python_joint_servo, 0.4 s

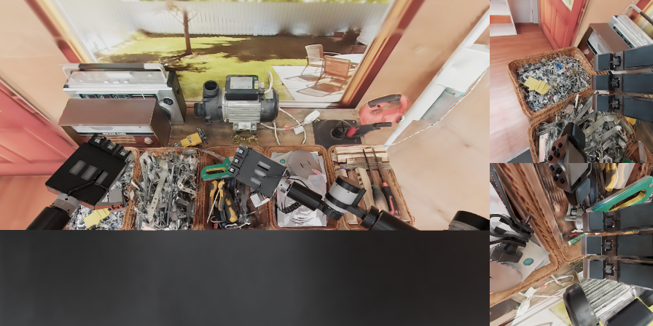R joints 104 -67 -130 -78 -22 -12 9, 378 -25 113, 42 -20 -89, -86 -40 -32, 17, tips -113 -70 127, -92 -90 121, -68 -108 122, -47 -128 116. L joints -71 -33 -13 135 -94 88 -68, 281 348 255, -5 38 -92, 94 34 9, 41, tips -112 65 131, -107 111 130, -84 131 131, -61 150 124. Torso joints 109. Base. Head 0 63. Camera 42 0 864, 45 -1 -89, 0 -100 1
right.servo_j([1.809, -1.165, -2.274, -1.366, -0.376, -0.207, 0.163])
right.gripper.move(0.017)
right.move_thumb(-0.113, -0.070, 0.127)
right.move_index(-0.092, -0.090, 0.121)
right.move_middle(-0.068, -0.108, 0.122)
right.move_ring(-0.047, -0.128, 0.116)
left.servo_j([-1.246, -0.568, -0.218, 2.358, -1.648, 1.532, -1.188])
left.gripper.move(0.041)
left.move_thumb(-0.112, 0.065, 0.131)
left.move_index(-0.107, 0.111, 0.130)
left.move_middle(-0.084, 0.131, 0.131)
left.move_ring(-0.061, 0.150, 0.124)
torso.move(0.109)
base.move(0.000, 0.000, 0.000)
head.move(0.000, 1.100)

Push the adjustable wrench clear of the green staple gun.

right.servo_j([1.808, -1.183, -2.265, -1.322, -0.382, -0.233, 0.149])
right.gripper.move(0.016)
right.move_thumb(-0.113, -0.069, 0.127)
right.move_index(-0.092, -0.091, 0.122)
right.move_ring(-0.047, -0.129, 0.116)
left.gripper.move(0.040)
left.move_index(-0.107, 0.110, 0.130)
